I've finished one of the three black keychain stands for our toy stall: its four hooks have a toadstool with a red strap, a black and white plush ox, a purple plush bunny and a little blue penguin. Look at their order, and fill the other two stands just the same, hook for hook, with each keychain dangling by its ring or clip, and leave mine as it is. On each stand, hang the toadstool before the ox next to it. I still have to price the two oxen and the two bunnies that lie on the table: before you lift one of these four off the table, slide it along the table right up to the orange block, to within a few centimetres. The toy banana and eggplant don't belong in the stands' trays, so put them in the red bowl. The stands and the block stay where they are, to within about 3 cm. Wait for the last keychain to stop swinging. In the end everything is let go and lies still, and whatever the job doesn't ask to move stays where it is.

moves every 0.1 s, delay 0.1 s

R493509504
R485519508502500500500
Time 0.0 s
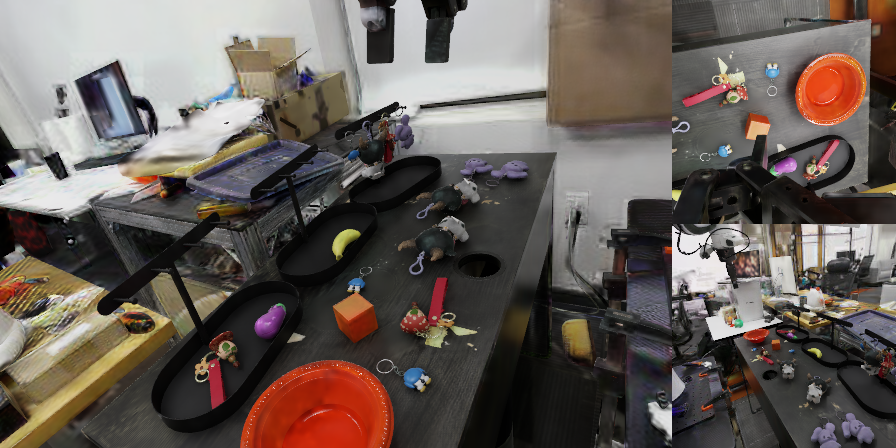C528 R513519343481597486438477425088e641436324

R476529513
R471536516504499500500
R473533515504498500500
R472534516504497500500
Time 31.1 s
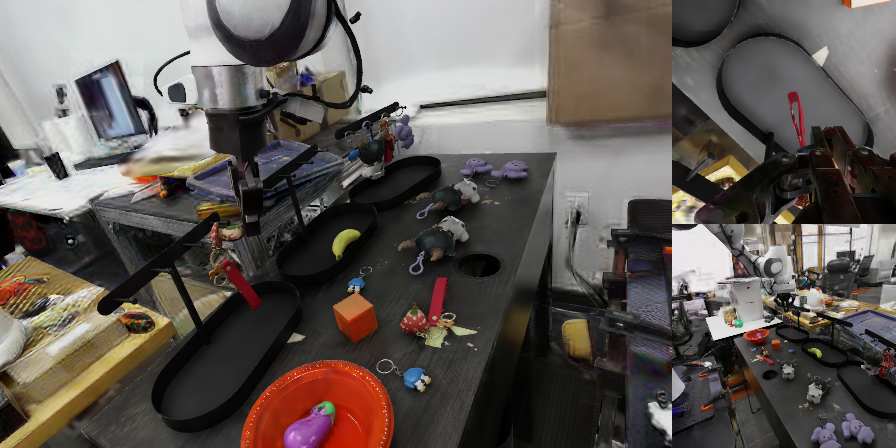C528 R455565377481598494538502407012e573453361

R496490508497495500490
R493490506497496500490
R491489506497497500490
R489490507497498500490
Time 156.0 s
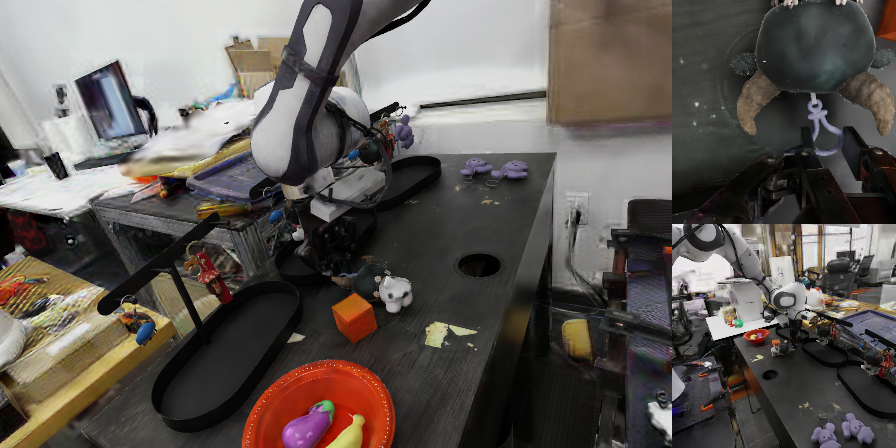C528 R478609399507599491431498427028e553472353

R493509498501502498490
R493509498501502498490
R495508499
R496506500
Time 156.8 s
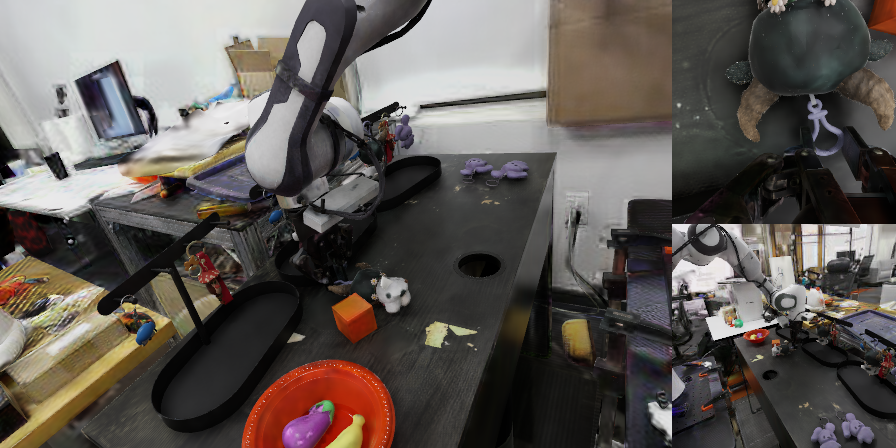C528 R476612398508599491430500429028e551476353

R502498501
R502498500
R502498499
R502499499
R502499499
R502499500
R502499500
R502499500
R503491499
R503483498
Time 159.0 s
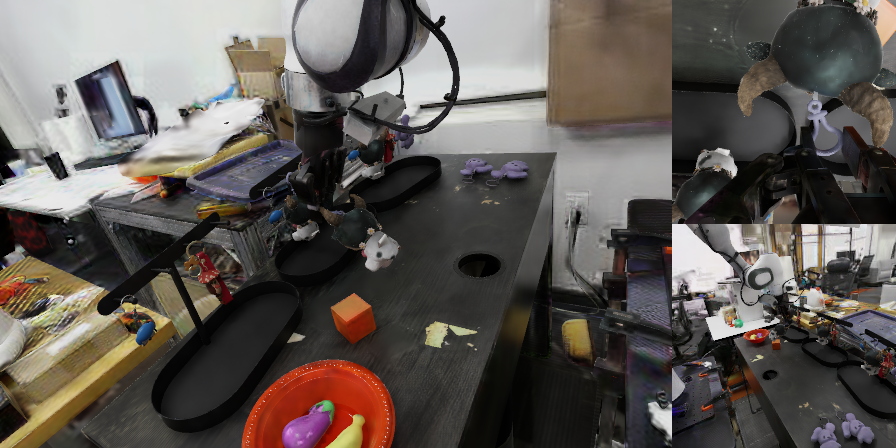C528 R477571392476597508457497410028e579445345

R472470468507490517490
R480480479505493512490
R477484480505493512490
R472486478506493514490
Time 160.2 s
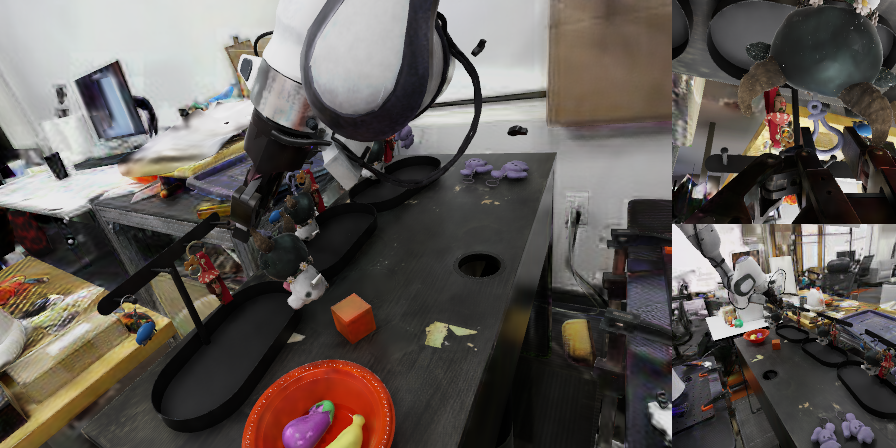C528 R454560367441580512479498402028e577446342

R464508491505496516490
R461511494504497514490
R460510498503497511490
R459507500503498510490
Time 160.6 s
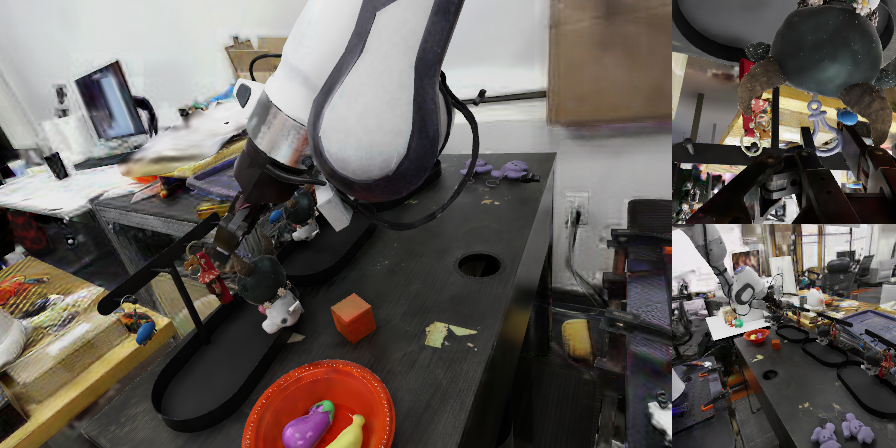C528 R447564362431572512482499402028e570451344

R465504502502498509490
R469503506502499508490
R472502508502500507490
R475501510501500507490
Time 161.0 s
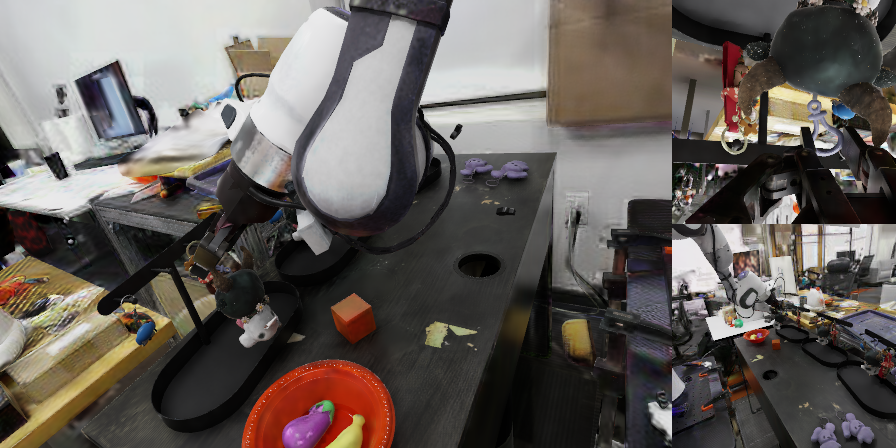C528 R439566361427568511484500401028e564457346

R477500509501500507490
R479500509501500506490
R480500509501500506490
R481500507501500506490
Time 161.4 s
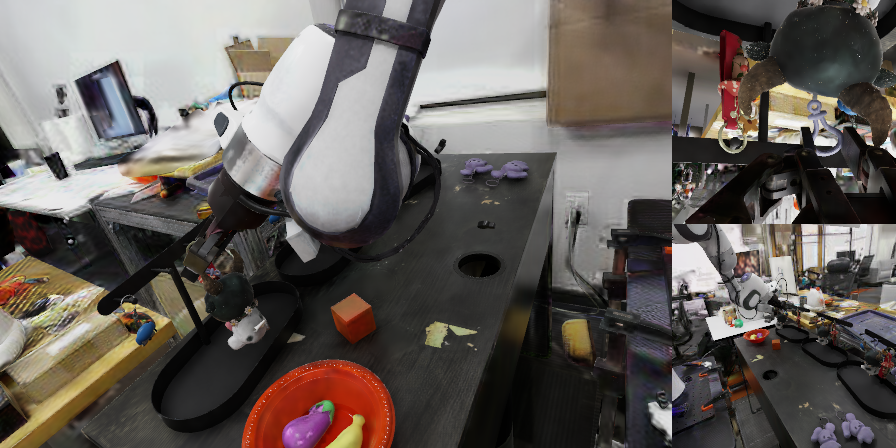C528 R436567362426566511485500401028e561460347

R481500507501500506490
R484500507501501505490
R487499506501501505490
R489497506501501505490
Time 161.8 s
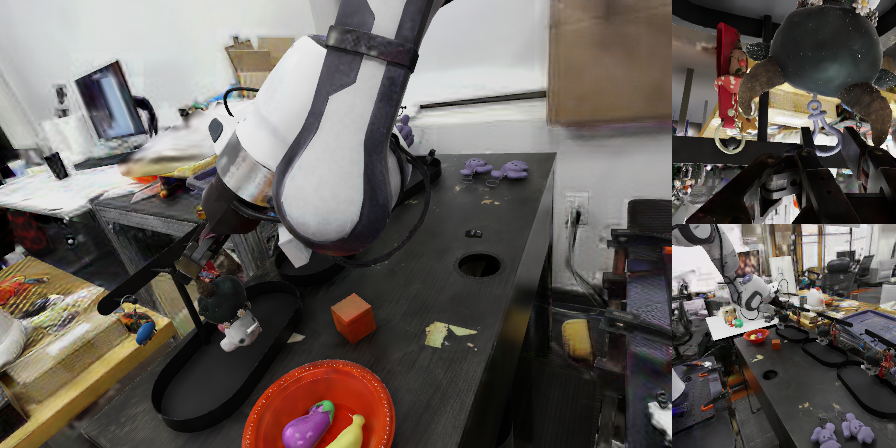C528 R432568362425565512485500401028e559462348

R491497505501501504490
R492497505501501504490
R493497505501501504490
R494498504500500503490
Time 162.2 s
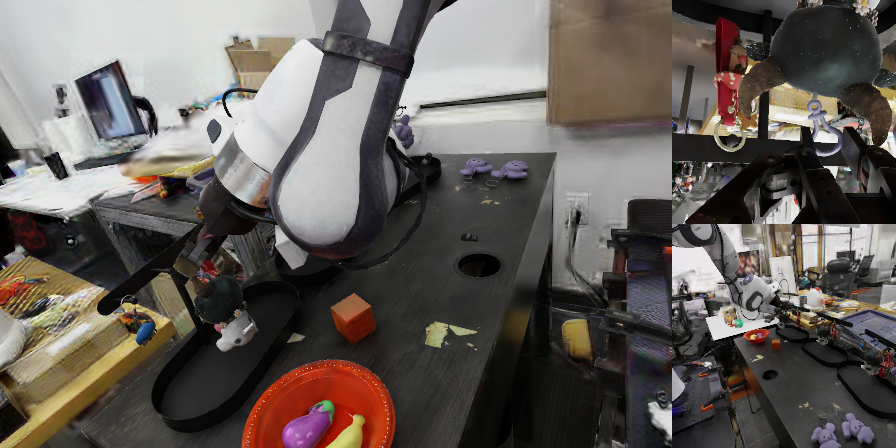C528 R431568363424564512485500401028e558463348

R496499504
R498499503
R499499502
hold
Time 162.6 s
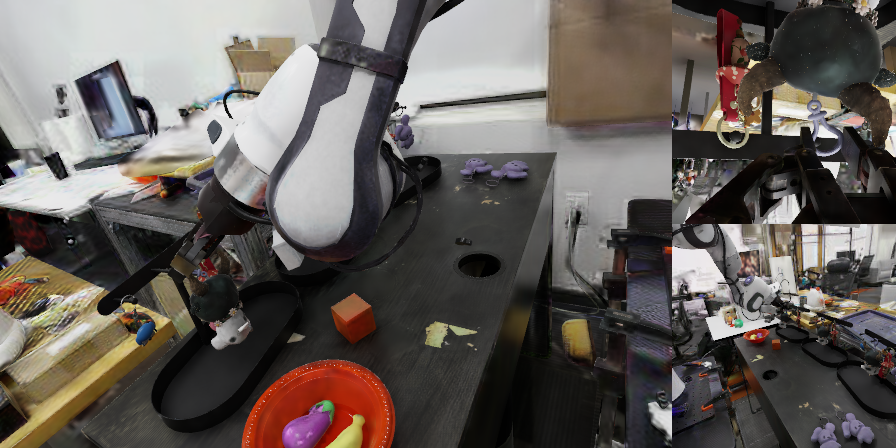C528 R430568364422562512484500401028e558464349

R501500498
R501500498
hold
hold
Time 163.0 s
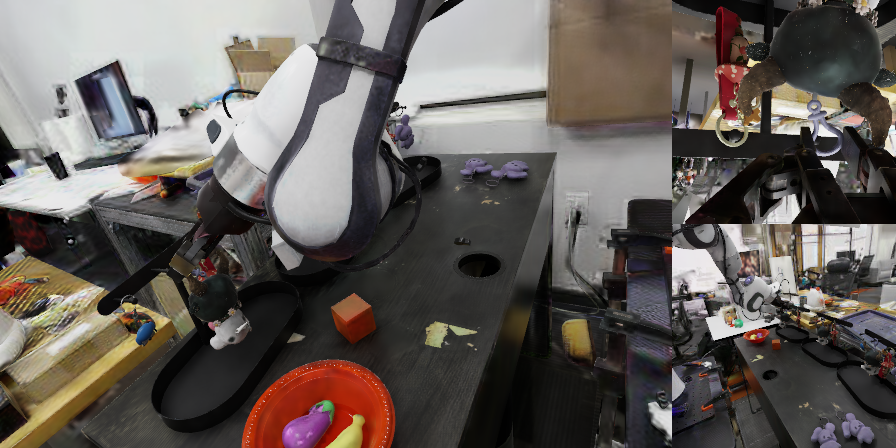C528 R430568364422562512485500401028e558465350

hold
R498502502
R494503503
R491504505
R488505506
R490505505
R489505505
R489505504
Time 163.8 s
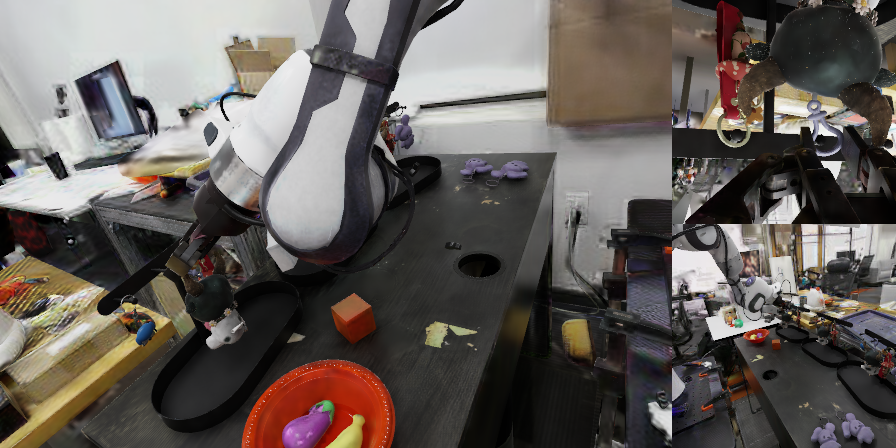C528 R428568365422561512484500401028e557466350

R490504504
R490504504
R489504505
R490504505
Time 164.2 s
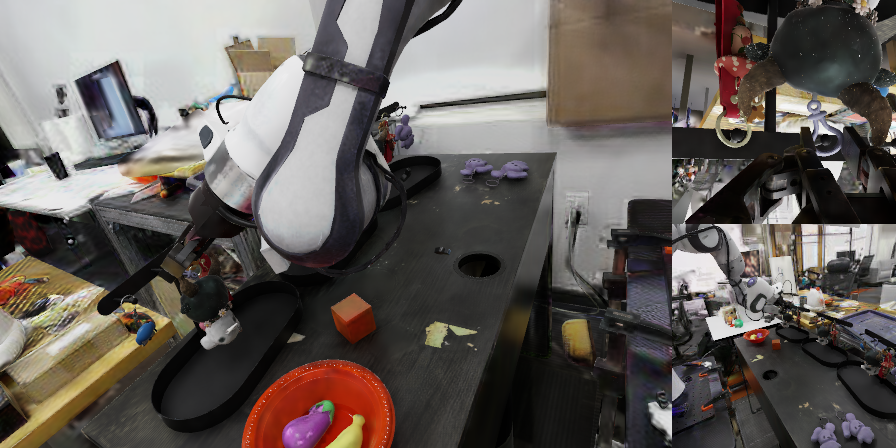C528 R425568366421560512484500401028e555468351

R492504504
R495504503
R496504502
R497503503
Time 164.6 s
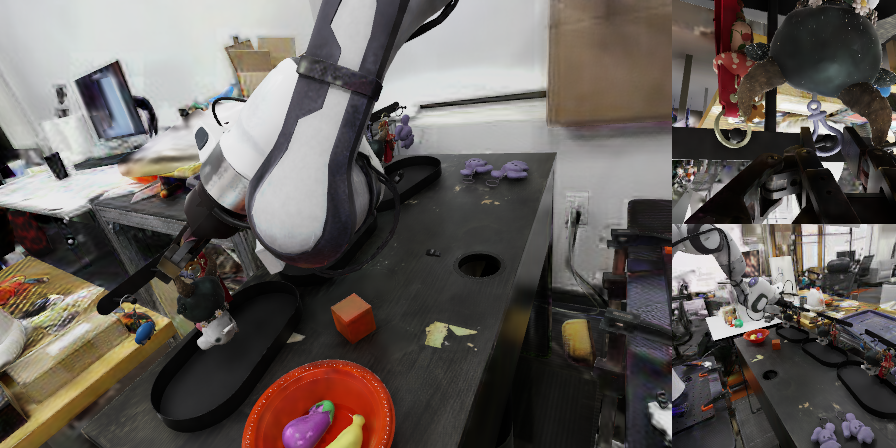C528 R424569366421561512484499401028e555469351

R497503502
R498502502
R499501501
hold
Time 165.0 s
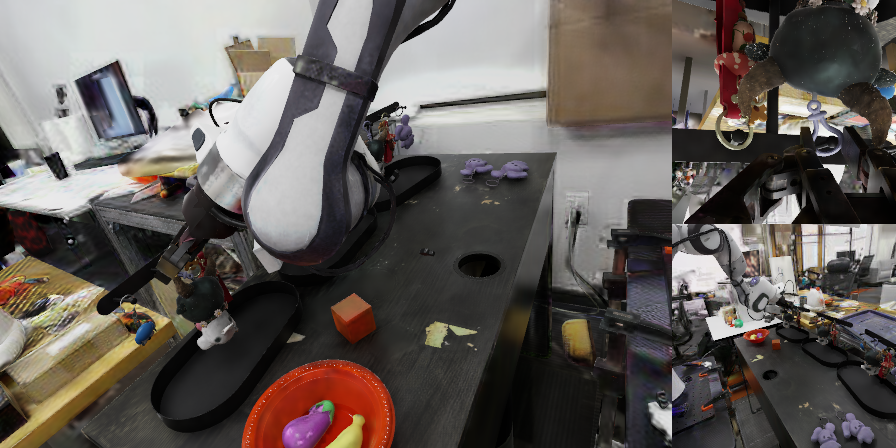C528 R423569367422562512485500401028e555469351

hold
hold
hold
hold
hold
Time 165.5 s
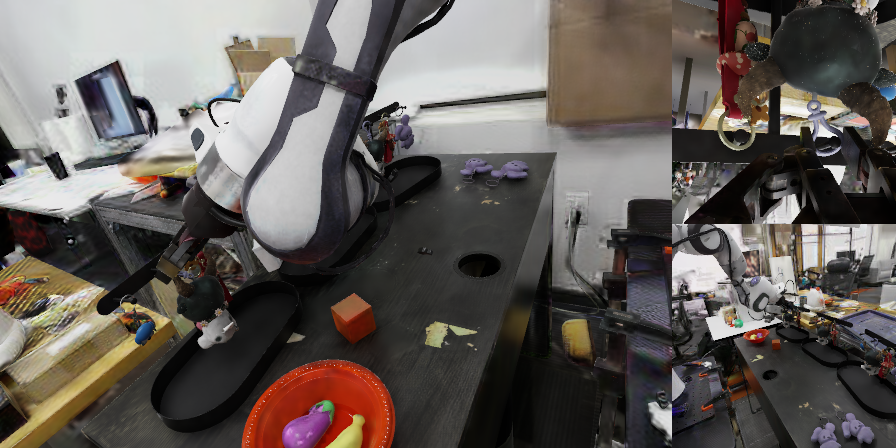C528 R423569367422562512485500401028e555469351

hold
hold
hold
hold
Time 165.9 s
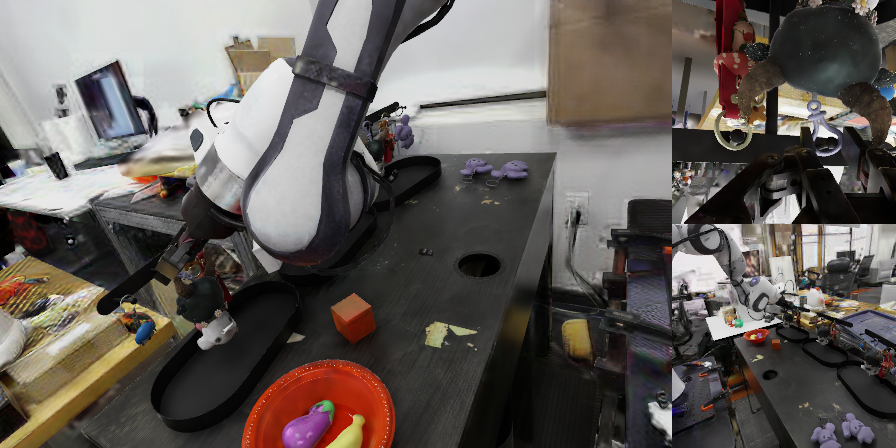C528 R423570367422562512485500401028e554469351

hold
R501500500500501500518
R501500500500501500518
R501500500500501500518
R501500500500501500511
